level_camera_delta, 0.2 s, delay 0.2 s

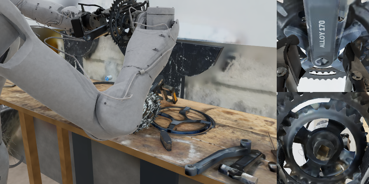R -34 61 975, -38 1 93, 0 100 -1, 104. L -79 66 970, 79 0 -61, 16 97 20, 53. Camera 360, 0 32 95, 100 0 0

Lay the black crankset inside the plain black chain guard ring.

R500500500500500500459 L508501495499500500501
